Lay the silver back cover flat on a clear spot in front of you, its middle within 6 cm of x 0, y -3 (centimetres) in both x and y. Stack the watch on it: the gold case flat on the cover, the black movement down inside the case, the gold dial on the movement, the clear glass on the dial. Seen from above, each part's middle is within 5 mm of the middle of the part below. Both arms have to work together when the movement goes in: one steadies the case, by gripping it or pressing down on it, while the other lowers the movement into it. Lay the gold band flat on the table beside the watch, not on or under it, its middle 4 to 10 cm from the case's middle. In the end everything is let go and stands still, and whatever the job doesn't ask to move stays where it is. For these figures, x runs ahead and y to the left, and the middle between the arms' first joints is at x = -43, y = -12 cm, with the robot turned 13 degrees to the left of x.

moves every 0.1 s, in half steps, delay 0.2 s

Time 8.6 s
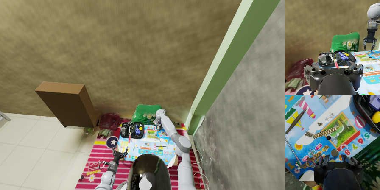C545 R551812429504600506428499570041e577721341 L459786372519527594598503480097e434761211

R499510496
R499514494
R503516493
R503516497
R503514497
R501512496e500490502
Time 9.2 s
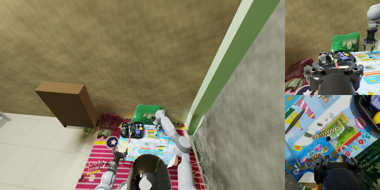C545 R551814429504600506428499569041e577721341 L459786372519527594598503480097e434761211

R500508498e501488504
R508506500
R503508497
R502510498
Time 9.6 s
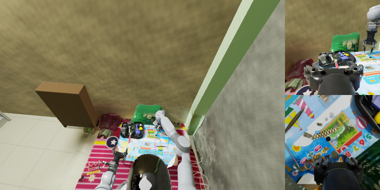C545 R551816429504600506428499569041e577720341 L459786372519527594598503480097e434761211

R500500500
hold
hold
hold
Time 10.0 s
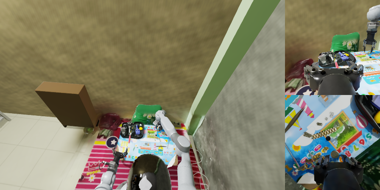C545 R551816429504600506428499570041e576720341 L459786372519527594598503480097e434761211

R500502498
R500504498
R500504500
hold
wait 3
